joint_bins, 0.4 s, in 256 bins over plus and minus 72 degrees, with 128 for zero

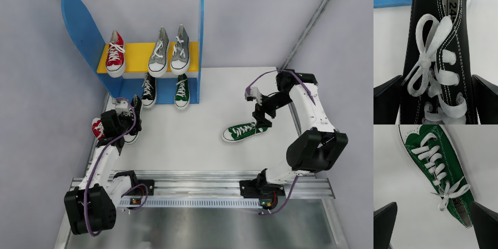R joints -7 92 87 -84 -31 -80, 281 -279 176, 6 51 -86, 96 -26 -9, 85. L joints 8 56 28 -3 10 7, 309 324 118, 87 -6 -50, -7 -100 0, 80. Camera -110 24 859, 47 3 -88, 0 -100 -3

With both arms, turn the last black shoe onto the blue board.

117 132 138 126 130 129 255 137 159 132 143 130 129 114
